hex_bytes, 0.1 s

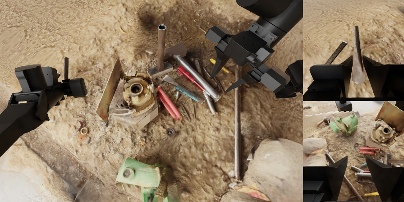R 166 357 210, -41 84 -34, -60 4 80, 45. L -325 551 313, -10 68 73, 99 -1 14, 20. Camera 592, -1 91 41, 100 1 0

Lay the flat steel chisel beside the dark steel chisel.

80080080080080080079F7DB7F8829800800800FFF
